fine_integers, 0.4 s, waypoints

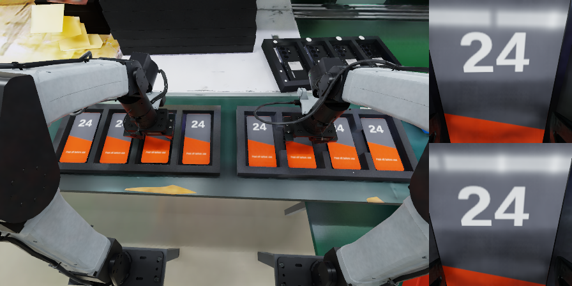R 336 -222 27, 3 1 -100, 2 -100 -1, 83. L 332 195 33, 1 -1 -100, 2 -100 1, 83. Camera 59 8 561, 43 3 -90, 4 -100 -1
33552,-22207,2728,-31285,-384,-398,8327,33229,19539,3274,31275,346,216,8328

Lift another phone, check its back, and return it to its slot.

33170,-22623,3728,-31464,-351,-29,8268,32621,19714,4074,31439,358,-319,8326
